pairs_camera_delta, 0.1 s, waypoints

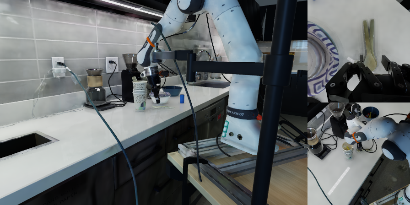R 29 -6 1282, 21 97 10, -7 12 -99, 51. Camera 330, 0 -97 -23

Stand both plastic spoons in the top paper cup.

position x=+23 y=+23 z=+4 rotation rx=+0.3 ry=-2.9 rz=-0.2 grip=-13
